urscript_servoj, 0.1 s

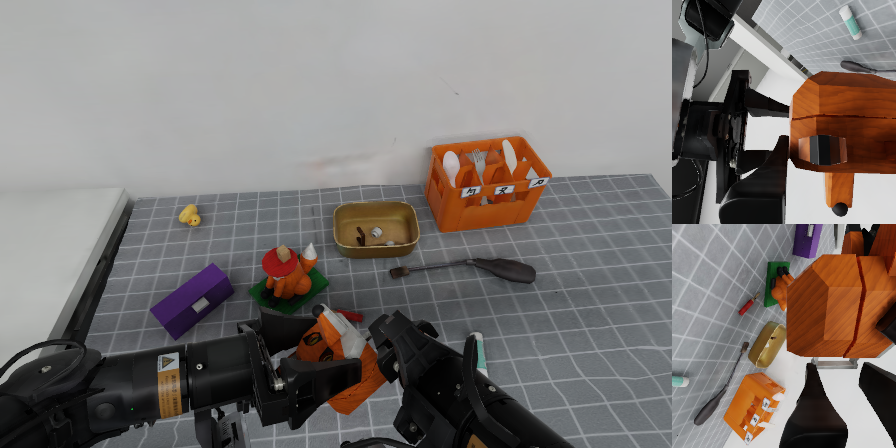R joints 96 77 -47 -69 58 -7, 164 -3 263, 75 37 -54, 33 51 80, 35. L joints -16 60 -18 80 -54 90, 164 60 252, 29 -92 -25, 75 38 -54, 82. Camera 11 42 616, 66 2 -75, -1 -100 -3
servoj([1.6678, 1.3431, -0.8138, -1.1995, 1.0062, -0.1166]) # right
rq_move(165) # right
servoj([-0.2843, 1.0549, -0.3083, 1.3885, -0.9419, 1.5681]) # left
rq_move(45) # left

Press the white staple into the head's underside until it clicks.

servoj([1.6781, 1.3531, -0.8165, -1.2048, 0.9800, -0.1125]) # right
rq_move(255) # right
servoj([-0.2871, 1.0536, -0.3063, 1.3835, -0.9388, 1.5686]) # left
rq_move(150) # left
